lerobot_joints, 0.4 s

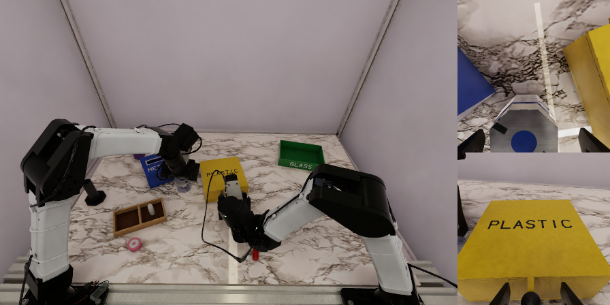R joints 68 125 58 41 53 20, 310 -10 61, 95 19 -26, 20 -98 1, 46. L joints -36 117 86 -41 -9 -26, 387 159 54, 35 -6 -94, -14 -99 1, 83. Camera -163 4 643, 76 -1 -65, 0 -100 2
{"right_j1.pos": 68.0, "right_j2.pos": 125.0, "right_j3.pos": 58.0, "right_j4.pos": 41.3, "right_j5.pos": 53.2, "right_j6.pos": 20.2, "right_grip.pos": 48, "left_j1.pos": -36.0, "left_j2.pos": 117.1, "left_j3.pos": 86.2, "left_j4.pos": -41.1, "left_j5.pos": -8.6, "left_j6.pos": -26.0, "left_grip.pos": 88}

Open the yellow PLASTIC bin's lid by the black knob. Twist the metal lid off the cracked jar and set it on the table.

{"right_j1.pos": 68.1, "right_j2.pos": 125.0, "right_j3.pos": 58.0, "right_j4.pos": 41.4, "right_j5.pos": 52.3, "right_j6.pos": 20.2, "right_grip.pos": 0, "left_j1.pos": -35.8, "left_j2.pos": 117.1, "left_j3.pos": 85.3, "left_j4.pos": -40.9, "left_j5.pos": -9.0, "left_j6.pos": -25.7, "left_grip.pos": 17}
